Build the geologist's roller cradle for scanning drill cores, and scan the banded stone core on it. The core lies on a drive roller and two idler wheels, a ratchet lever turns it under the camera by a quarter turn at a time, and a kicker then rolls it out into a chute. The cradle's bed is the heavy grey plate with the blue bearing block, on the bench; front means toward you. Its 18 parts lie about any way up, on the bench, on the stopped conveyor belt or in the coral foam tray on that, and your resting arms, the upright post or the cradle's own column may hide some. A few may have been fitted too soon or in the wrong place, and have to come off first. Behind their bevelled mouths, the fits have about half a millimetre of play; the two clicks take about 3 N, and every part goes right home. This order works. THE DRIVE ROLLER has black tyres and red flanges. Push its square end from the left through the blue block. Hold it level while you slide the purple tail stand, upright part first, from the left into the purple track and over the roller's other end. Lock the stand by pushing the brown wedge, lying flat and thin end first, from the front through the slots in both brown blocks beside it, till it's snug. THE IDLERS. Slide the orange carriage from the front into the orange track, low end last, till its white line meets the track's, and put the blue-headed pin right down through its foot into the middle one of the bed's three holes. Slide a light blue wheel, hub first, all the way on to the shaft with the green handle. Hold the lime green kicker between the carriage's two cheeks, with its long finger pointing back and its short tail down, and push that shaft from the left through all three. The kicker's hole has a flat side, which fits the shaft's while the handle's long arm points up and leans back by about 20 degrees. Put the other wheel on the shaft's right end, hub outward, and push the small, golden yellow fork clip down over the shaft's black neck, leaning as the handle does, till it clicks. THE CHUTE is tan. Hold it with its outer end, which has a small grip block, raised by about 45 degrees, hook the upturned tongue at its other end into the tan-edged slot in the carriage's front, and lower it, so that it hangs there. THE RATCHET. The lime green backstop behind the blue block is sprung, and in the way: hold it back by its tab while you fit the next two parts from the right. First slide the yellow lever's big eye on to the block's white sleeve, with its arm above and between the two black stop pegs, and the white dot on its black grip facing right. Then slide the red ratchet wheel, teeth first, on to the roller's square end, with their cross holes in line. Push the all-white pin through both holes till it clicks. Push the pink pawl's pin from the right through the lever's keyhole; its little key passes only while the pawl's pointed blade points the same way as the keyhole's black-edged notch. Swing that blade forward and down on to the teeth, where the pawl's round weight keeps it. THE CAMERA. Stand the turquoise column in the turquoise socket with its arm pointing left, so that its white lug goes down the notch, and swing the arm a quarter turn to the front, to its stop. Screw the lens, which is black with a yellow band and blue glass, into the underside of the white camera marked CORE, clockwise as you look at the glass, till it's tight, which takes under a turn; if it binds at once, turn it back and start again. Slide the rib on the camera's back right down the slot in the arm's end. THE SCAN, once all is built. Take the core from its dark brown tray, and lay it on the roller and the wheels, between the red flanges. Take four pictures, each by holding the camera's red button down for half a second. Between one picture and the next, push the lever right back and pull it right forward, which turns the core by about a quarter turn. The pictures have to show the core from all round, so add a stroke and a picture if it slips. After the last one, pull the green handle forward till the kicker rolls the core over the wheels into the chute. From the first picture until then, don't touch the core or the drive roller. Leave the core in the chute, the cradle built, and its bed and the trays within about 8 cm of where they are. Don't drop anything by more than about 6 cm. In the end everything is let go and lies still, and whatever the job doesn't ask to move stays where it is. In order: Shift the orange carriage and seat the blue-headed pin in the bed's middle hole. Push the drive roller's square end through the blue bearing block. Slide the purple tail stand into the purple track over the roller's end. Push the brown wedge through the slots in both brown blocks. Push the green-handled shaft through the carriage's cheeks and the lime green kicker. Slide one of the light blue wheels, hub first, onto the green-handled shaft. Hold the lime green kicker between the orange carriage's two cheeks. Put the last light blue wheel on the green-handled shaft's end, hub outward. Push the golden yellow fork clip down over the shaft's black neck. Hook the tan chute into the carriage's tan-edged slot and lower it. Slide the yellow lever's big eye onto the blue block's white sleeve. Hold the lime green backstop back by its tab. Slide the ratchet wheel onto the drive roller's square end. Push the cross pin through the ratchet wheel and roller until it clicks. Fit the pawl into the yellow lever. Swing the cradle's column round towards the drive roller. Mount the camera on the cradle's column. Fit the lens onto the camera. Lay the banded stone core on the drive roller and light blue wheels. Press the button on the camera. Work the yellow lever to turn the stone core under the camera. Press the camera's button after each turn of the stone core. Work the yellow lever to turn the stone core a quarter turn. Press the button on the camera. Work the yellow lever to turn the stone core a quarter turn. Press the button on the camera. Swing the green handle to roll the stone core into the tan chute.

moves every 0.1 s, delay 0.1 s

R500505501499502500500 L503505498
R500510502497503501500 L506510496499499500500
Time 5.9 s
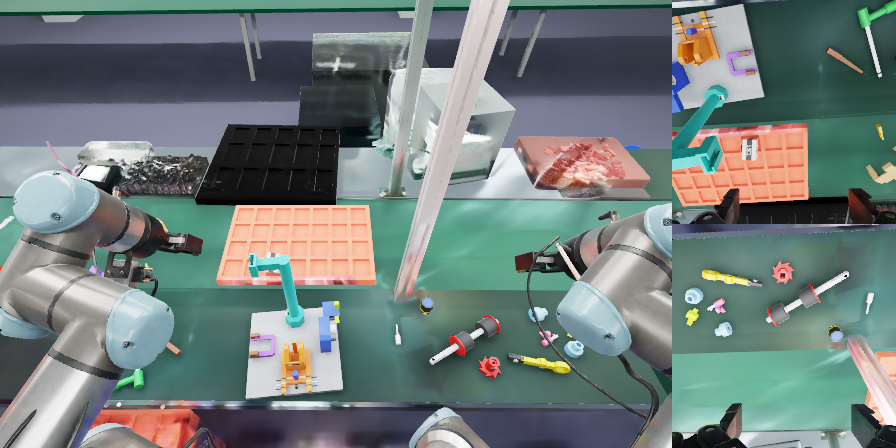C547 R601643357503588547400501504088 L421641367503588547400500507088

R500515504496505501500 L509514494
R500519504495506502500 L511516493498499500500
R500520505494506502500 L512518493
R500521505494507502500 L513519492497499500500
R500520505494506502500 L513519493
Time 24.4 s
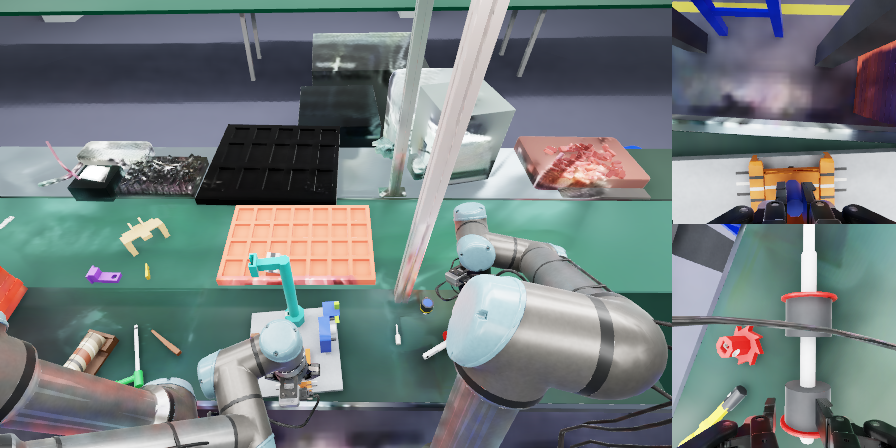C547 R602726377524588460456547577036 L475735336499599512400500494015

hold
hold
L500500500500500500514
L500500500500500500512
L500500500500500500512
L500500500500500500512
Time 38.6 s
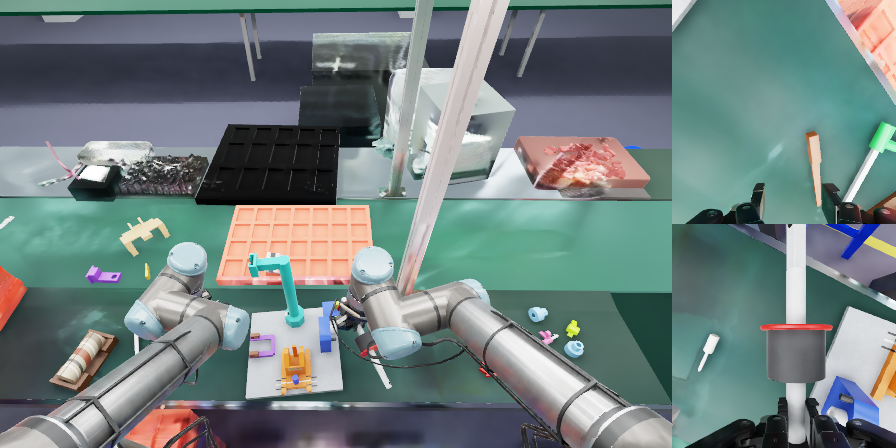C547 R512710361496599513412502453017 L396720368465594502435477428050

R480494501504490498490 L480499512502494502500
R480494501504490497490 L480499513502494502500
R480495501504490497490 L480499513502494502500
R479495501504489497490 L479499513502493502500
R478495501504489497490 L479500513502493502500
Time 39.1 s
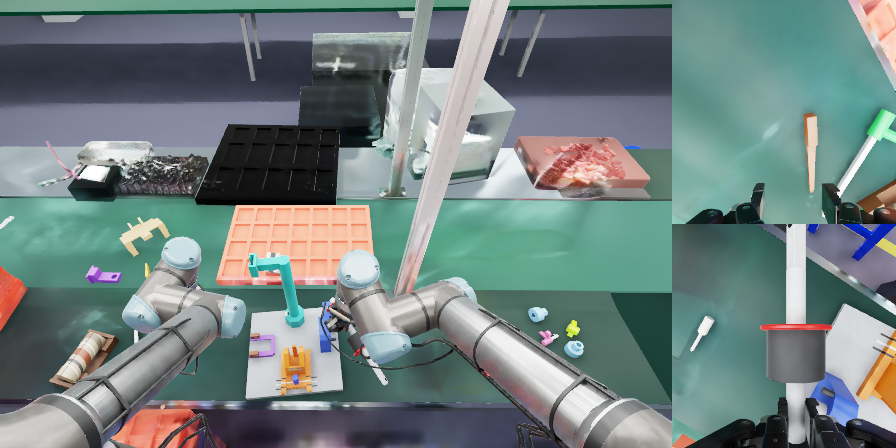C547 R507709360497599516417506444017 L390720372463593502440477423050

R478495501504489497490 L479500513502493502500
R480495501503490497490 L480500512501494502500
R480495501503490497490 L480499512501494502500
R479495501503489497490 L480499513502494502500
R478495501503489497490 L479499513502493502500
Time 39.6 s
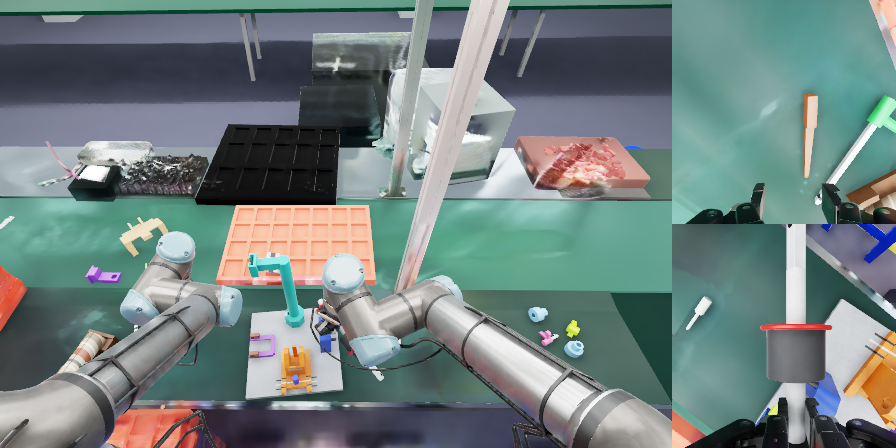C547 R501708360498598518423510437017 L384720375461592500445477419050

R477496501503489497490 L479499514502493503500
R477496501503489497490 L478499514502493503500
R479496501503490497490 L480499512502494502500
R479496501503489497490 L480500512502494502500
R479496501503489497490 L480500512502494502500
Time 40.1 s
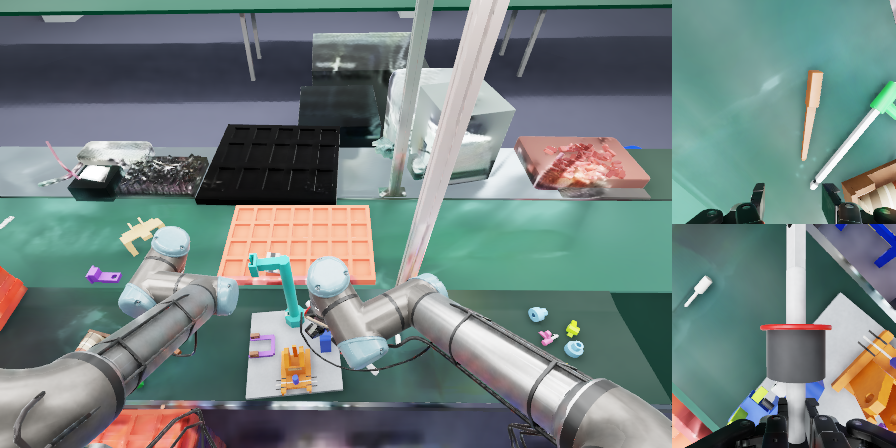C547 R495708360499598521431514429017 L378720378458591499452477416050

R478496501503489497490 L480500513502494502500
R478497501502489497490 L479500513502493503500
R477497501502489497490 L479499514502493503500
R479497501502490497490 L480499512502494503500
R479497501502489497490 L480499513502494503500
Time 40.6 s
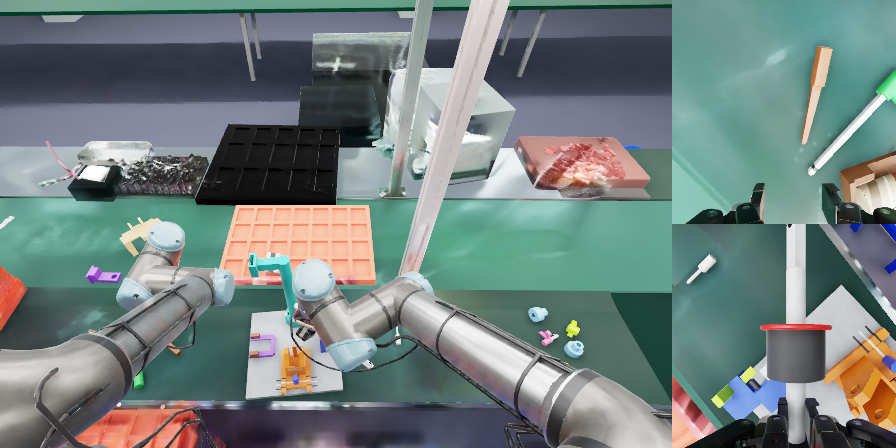C547 R489707359499597523440518422017 L372720382456590498458478412050

R478498501502489497490 L480500513502494503500
R478498501502489497490 L479500513503494503500
R477498501502489497490 L479500513503494503500
R476498502502489497490 L478500514503494503500
R478498501501489497490 L480500512502494502500
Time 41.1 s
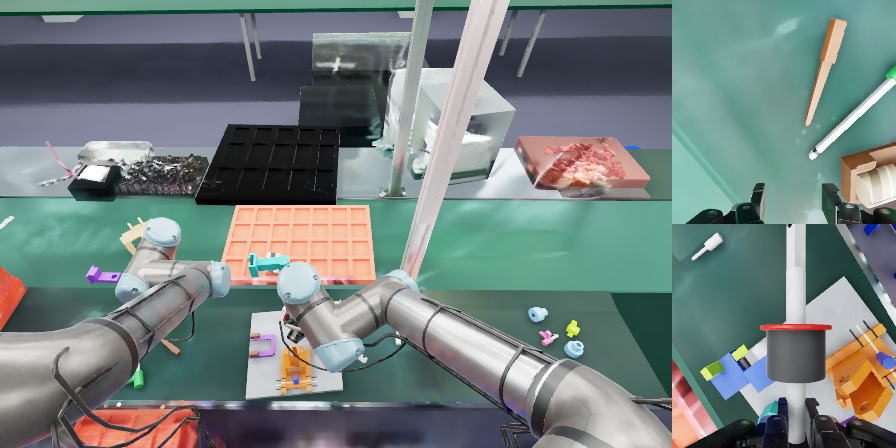C547 R483707359500597524450521416017 L366720385453588498464479409050

R478499502501489498490 L480500513502494502500
R478499501501489498490 L480500513503494503500
R477500501501489498490 L480500513503494503500
R477500501501489497490 L479500514503494503500
R476500502501488497490 L479500514503494503500
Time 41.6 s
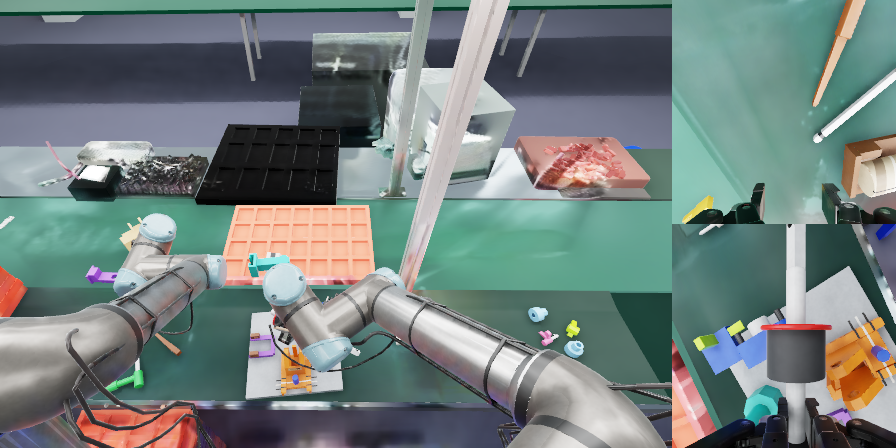C547 R476708359499597525462522410017 L359720389451587497471480406050

R478499502501489497490 L480500513503495503500
R478500502500489497490 L480500513503495503500
R478500502500489498490 L480501513503495504500
R477501502500489498490 L480501514503495504500
R476501502500489498490 L479501514503494504500
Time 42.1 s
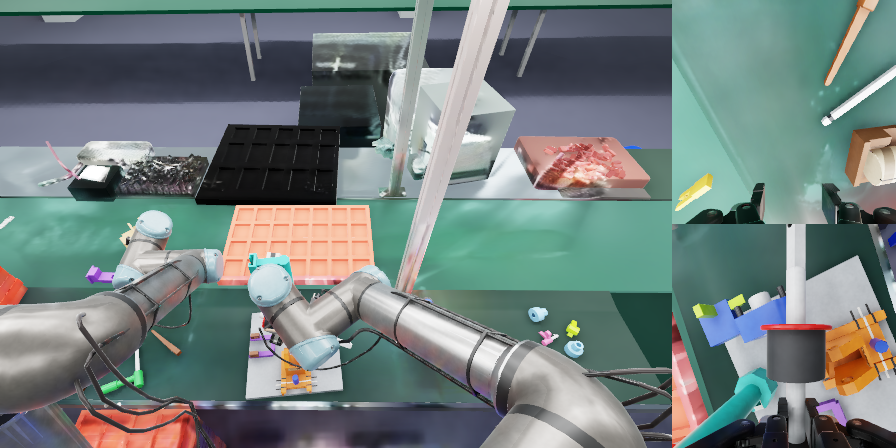C547 R470708360499597524473523407017 L353720393448585496477482405050

R475502501500489498490 L479501514503494504500
R478501501500490498490 L481501513503495504500
R478501501500489498490 L481501513503495504500
R477501501500489498490 L481501514503495504500
R477502501500488498490 L480501514504495504500
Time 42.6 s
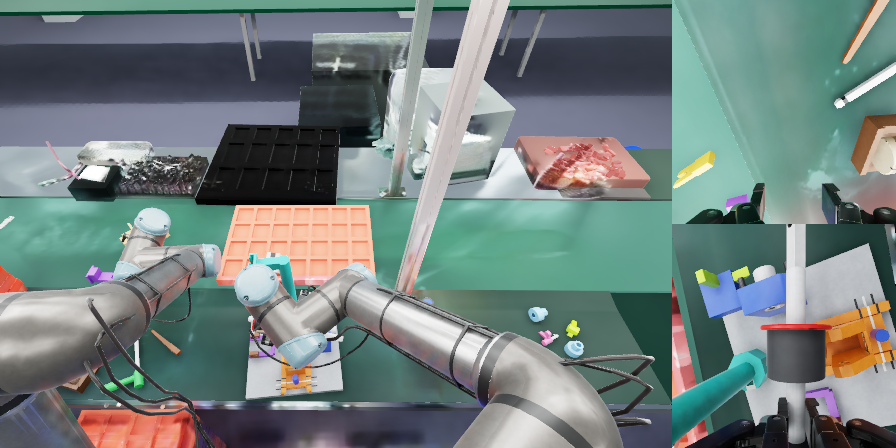C547 R464709360499597524483523404017 L348721396445583496482483403050

R476502501500488498490 L479501515504495504500
R475502502499488498490 L479501515504495504500
R477502501499489498490 L481501514503496504500
R477503502500490498490 L481502514504496505500
R478504501500490498490 L481503514504497505500
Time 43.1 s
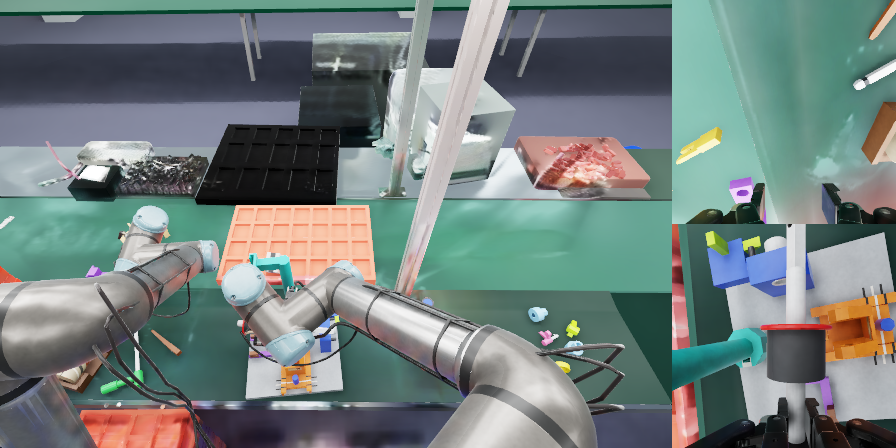C547 R457710360498597523495523403017 L342721400442581496487486402050

R477506502500490498490 L481503515504497506500
R477507502500490498490 L481504516504497506500
R476507502500490498490 L480504516504497506500
R479506501500491498490 L483503514504497506500
R483508501500493499490 L483503514504498506500
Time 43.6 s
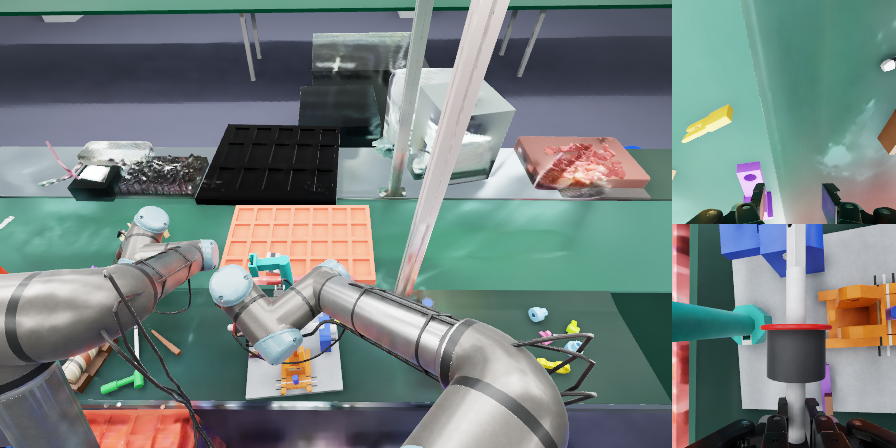C547 R451713360498597522505522403017 L336722404437577497491489401050

R486510501500495499490 L483503514504498506500
R489512501 L483504515504498506500
R490513501 L483504515504498506500
R492512501 L484504514504498506500
R493511501 L485503513504498505500
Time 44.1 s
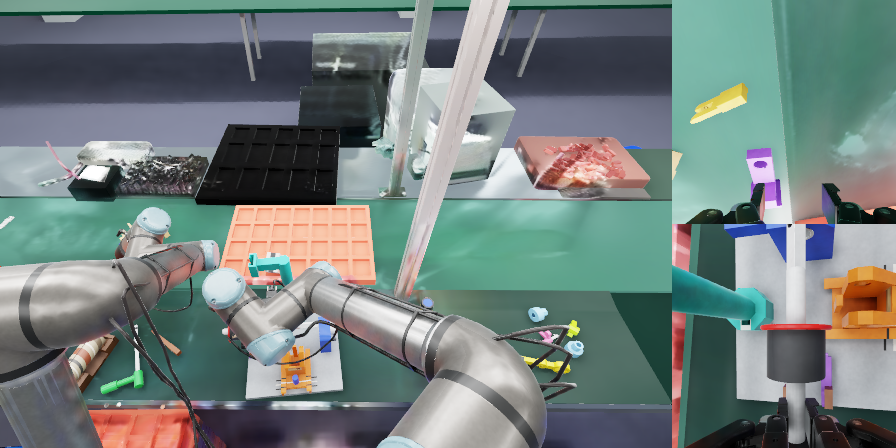C547 R447717360498598522509522403017 L331723409432573499494493400050

R494510501 L487503511504498505500
R495509501 L489503510503499504500
R496508501 L490503509503499504500
R497508501 L491502508503499504500
R498508500 L491502508502499504500
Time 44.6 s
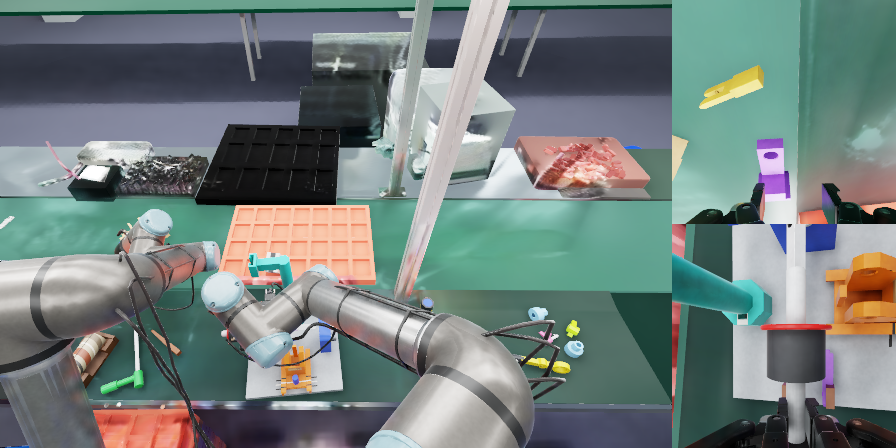C547 R446719360498598522510522403017 L328724411429570500495496400050

R498507500 L492502507502499503500
R499507500 L492502507502499503500
R499506500 L493502506502499502500
R499505500 L494502505502500502500
R499504500 L494501505
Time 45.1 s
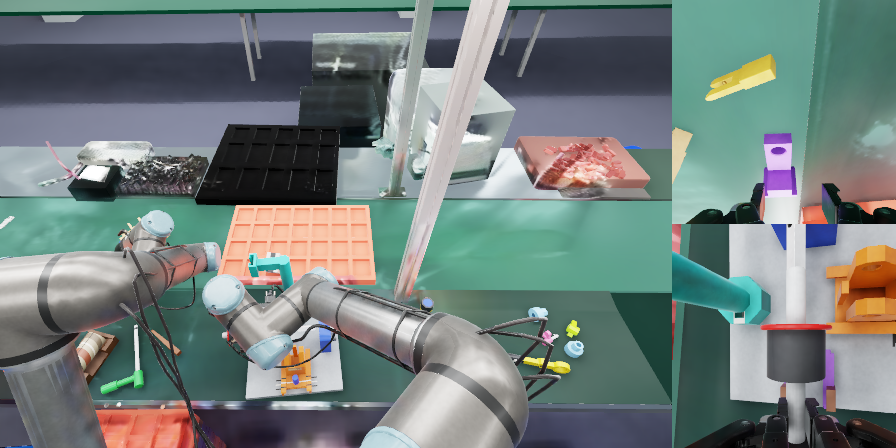C547 R446722360498598522510522403017 L326725413427568501496497400050

R499504500 L495501504501500502500
R499503500 L495501504
R499503500 L495501504501500502500
R499503500 L496501503
R499503500 L496501503
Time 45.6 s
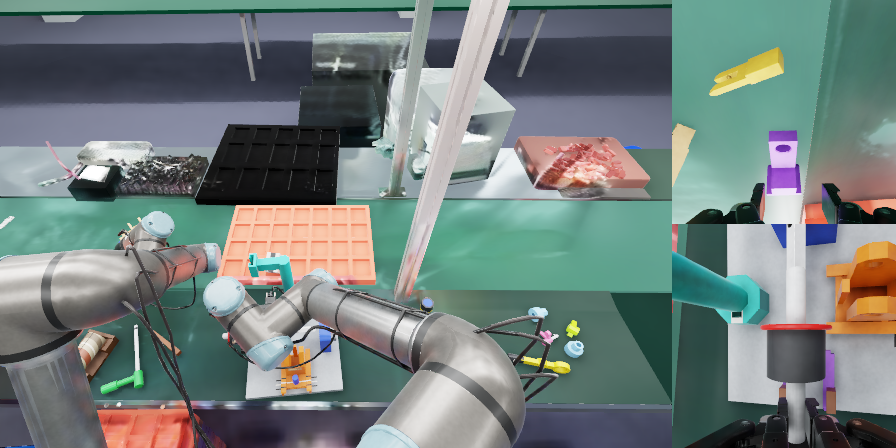C547 R446723360498598522510522403017 L324725415425566502496498400050

R499503500 L496501503501499502500
R499503500 L496501503
R499503500 L496501503
R499502500 L496501503
R499502500 L496501503501500501500
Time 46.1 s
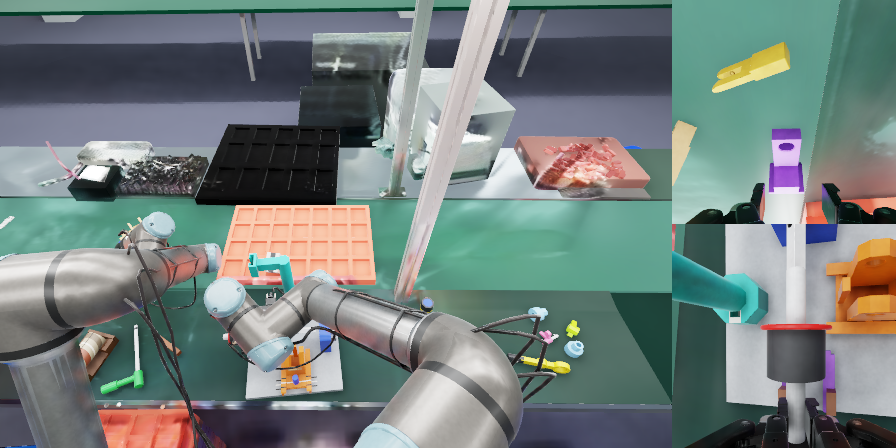C547 R446724360498598522510522403017 L324725415424565502497499400050

R499502500 L496501503
R499502500 L496501503501500502500
R499502500 L497500502
L498500502
hold
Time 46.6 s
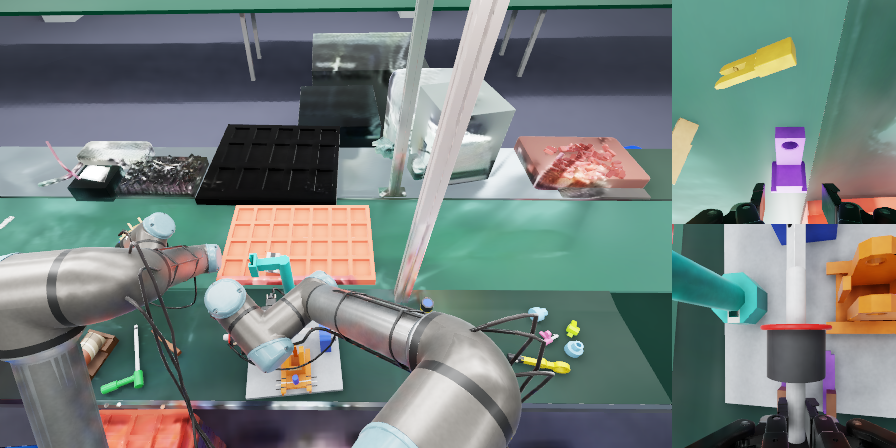C547 R446725360498598522510522403017 L322726416423564502497500400050

hold
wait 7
L498506500
L496511500
L496513500
L494515500
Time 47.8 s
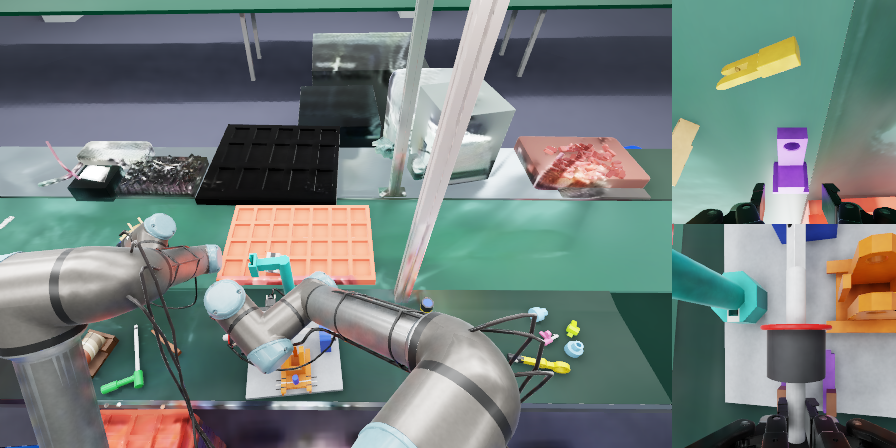C547 R446725360498597522510522403017 L322728416423564502497500400050

L494516500
L494516500
L495513500
L495512500
L495511500
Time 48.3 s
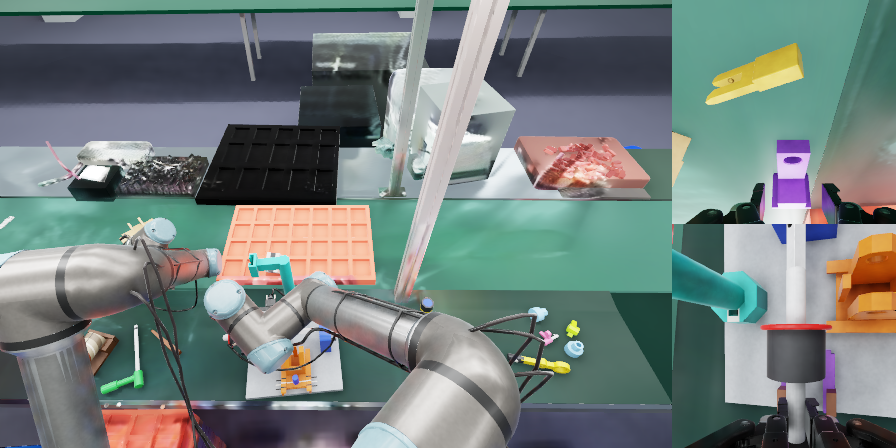C547 R446725360498597522510522403017 L320732417423564502497500400050

L495511500
L495511500
L495510500
L494509500
L494508500
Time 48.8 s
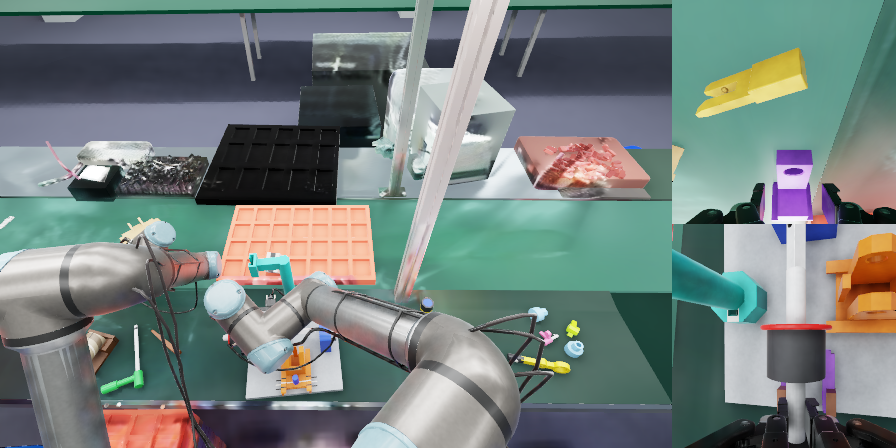C547 R446725360498597522510522403017 L319735417423564502497500400050

L494507500
L495506500
L495505500
L495505500
L495504500
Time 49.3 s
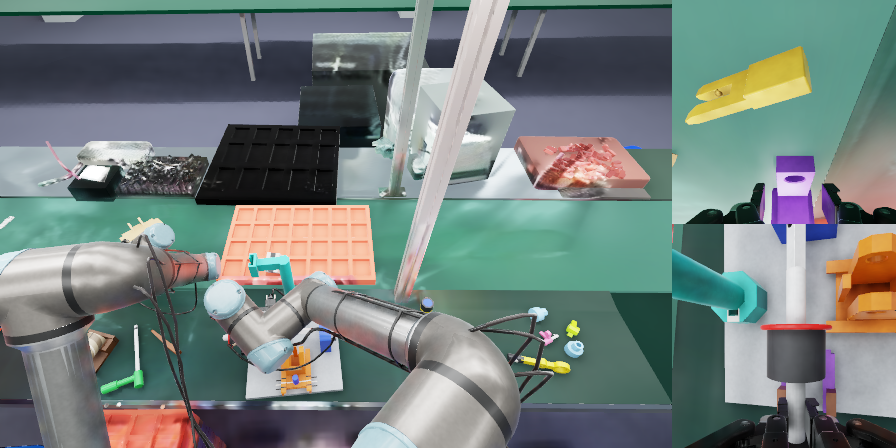C547 R446725360498597522510522403017 L318736417423564502497500400050

L495504500
L496503500
L496503500
L497503499
L497503499
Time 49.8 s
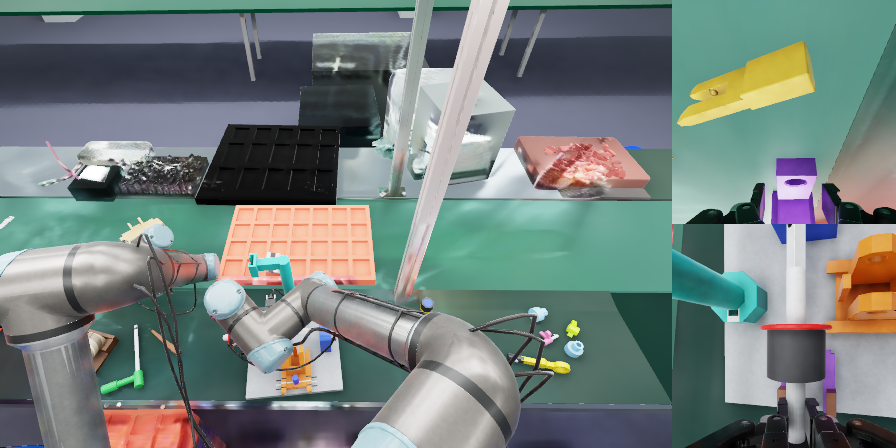C547 R446725360498597522510522403017 L317737417423564502497500400050

L497503499
L496503500
L496502500
L496502500
L496502500
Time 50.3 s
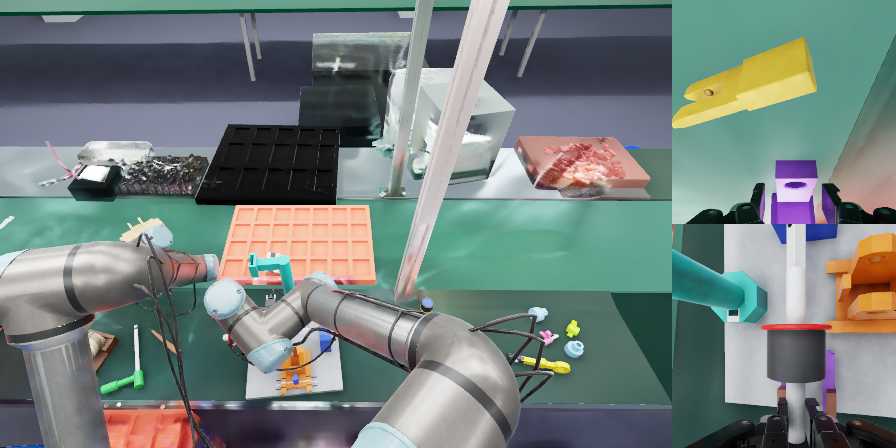C547 R446725360498597522510522403017 L316738417423564502497500400050

L496503500
L497502500
L498502500
L499501499500499500460
L499501499500499500460
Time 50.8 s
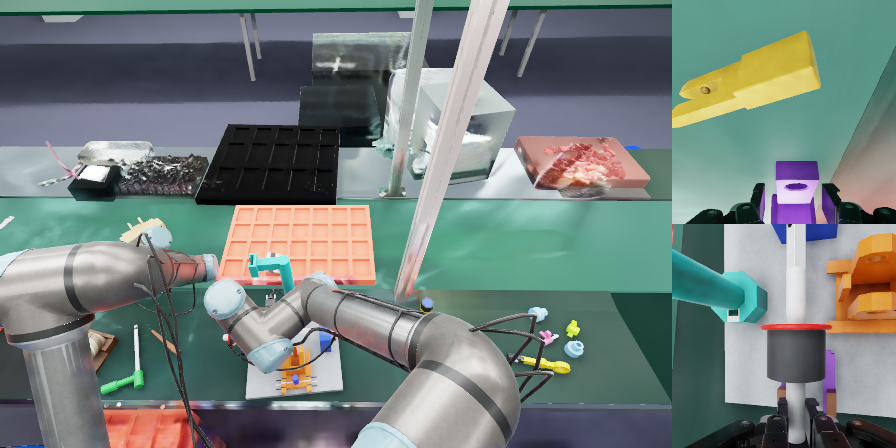C547 R446725360498597522510522403017 L315739417423564502497500400050

L499500499500499500460
hold
L499500499500500500465
L499500500500500500470
L500500500500500500470
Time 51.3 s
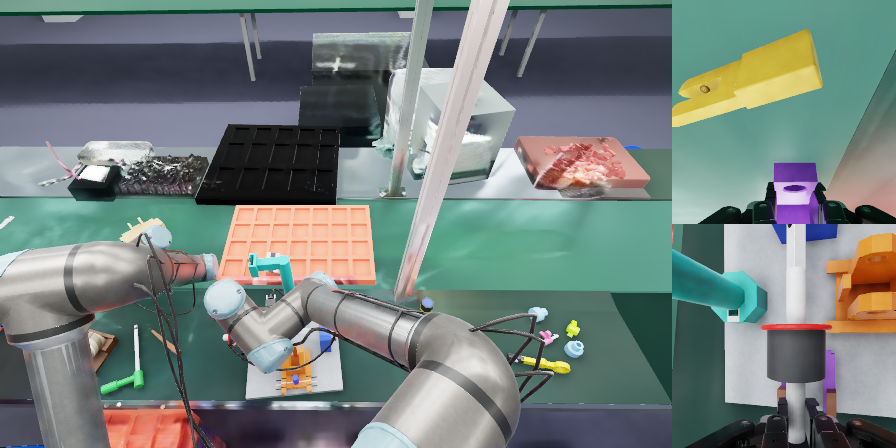C547 R446725360498597522510522403017 L315739417423564502498500400030

L500500500500500500471
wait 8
L500494500
L500488500
L500482500
L500477501
L505478498500500498490
L509480496500500496490
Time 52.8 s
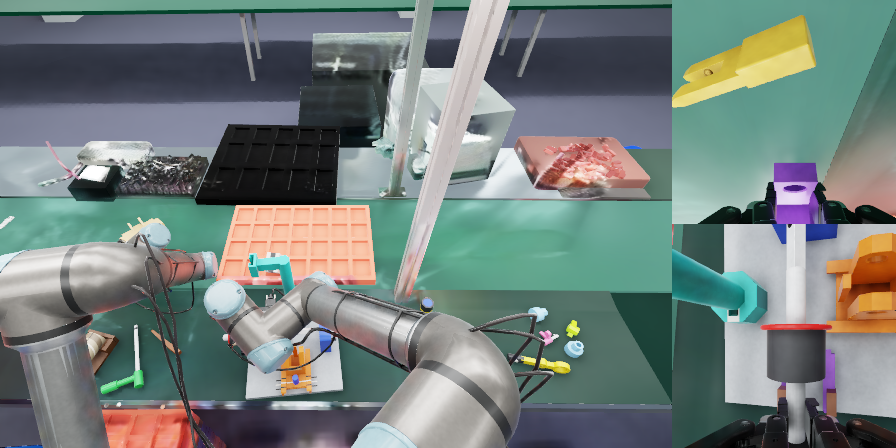C547 R446725360498597522510522403017 L315734416423564502498500400030

R501500500 L513482493500500494490
L516484491501500493490
L518485490501500493490
L515488491501500494490
L516491491501500494490
